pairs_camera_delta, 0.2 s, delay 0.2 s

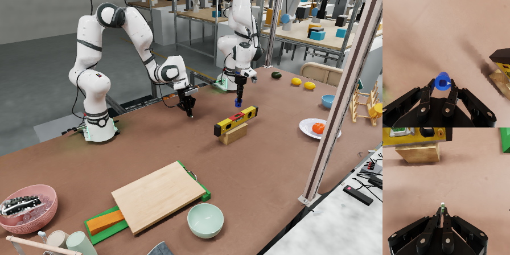R -10 -82 1537, 24 91 34, -77 40 -50, 10. L 309 -183 1648, 0 84 54, -8 54 -84, 48. Camera 857, -1 -84 -55

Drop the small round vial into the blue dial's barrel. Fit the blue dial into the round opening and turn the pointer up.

R: position x=+8 y=-17 z=-24 rotation rx=+10.7 ry=+2.0 rz=+4.5 grip=-10 | L: position x=-1 y=+3 z=+0 rotation rx=+0.6 ry=+47.0 rz=+30.1 grip=-40
